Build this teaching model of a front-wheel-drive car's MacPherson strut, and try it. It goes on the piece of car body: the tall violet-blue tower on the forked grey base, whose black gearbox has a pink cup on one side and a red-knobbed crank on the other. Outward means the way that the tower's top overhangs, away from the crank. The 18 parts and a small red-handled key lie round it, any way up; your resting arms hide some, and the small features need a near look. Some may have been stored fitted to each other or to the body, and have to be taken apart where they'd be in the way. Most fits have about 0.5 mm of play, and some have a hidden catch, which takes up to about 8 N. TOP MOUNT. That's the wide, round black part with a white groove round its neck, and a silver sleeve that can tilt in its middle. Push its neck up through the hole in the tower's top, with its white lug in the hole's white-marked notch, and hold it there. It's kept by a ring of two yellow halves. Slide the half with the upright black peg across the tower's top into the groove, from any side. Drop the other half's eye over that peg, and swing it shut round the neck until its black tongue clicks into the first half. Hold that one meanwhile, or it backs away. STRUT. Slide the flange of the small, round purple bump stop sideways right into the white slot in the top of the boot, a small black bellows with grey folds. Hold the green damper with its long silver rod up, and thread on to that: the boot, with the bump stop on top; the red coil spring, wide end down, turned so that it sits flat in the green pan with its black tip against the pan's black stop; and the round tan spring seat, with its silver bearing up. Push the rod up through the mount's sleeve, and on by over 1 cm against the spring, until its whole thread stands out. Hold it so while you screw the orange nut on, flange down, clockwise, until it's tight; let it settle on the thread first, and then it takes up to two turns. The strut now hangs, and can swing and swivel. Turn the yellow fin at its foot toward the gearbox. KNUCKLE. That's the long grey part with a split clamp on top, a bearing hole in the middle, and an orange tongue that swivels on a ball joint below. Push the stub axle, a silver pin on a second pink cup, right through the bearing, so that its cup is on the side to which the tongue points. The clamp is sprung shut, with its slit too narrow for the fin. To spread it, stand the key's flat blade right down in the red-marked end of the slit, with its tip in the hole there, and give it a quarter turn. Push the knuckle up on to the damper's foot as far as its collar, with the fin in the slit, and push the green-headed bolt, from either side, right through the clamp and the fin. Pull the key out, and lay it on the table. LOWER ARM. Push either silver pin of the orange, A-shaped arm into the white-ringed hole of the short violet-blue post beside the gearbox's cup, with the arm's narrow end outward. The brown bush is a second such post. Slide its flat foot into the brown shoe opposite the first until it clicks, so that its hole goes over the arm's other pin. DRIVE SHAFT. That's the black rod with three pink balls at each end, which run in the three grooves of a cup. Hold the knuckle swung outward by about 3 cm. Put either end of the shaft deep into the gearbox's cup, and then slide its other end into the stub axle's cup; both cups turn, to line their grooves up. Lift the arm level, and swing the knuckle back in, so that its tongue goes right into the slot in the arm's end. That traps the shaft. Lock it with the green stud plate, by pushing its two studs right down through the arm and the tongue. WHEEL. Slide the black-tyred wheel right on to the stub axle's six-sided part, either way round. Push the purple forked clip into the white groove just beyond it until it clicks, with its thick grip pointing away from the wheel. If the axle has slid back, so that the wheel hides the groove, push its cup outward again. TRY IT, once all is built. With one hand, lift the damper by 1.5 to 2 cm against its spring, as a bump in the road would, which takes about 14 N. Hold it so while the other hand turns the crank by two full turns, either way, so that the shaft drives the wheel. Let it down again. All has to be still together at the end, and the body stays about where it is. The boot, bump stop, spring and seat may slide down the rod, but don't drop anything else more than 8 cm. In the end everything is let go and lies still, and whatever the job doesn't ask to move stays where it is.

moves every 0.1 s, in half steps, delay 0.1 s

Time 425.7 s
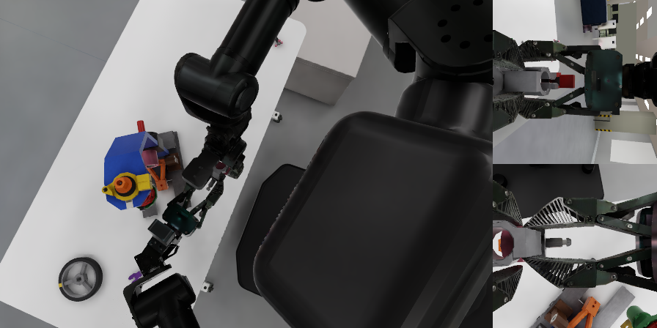C580 R482704283485597482418498557050e528609353 L482693279555519581583500444026e491648162

R504502503 L496502497
hold
hold
hold
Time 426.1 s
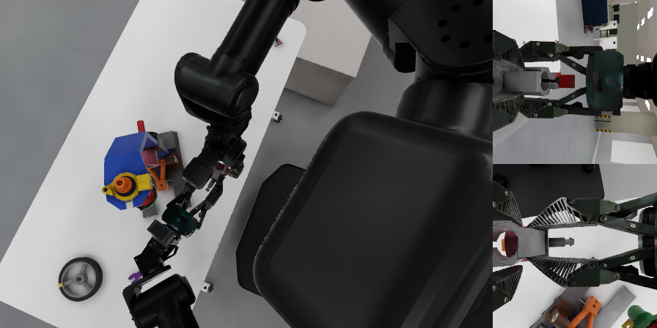C580 R482704283485597482418498557050e528609353 L482694278555519581583500444026e491648161

hold
hold
R502498499500498500507
R502498499500498500507
R501500497500500500506
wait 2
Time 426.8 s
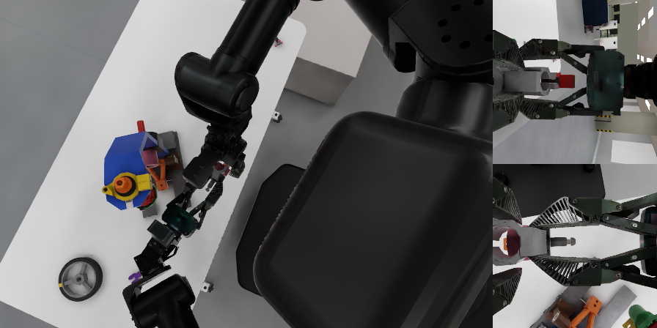C580 R482704283485597482418498557056e528609353 L482694278555519581583500444026e491648161

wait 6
R502484503
R504468507
R508452518496502500500
R517444527490504499500
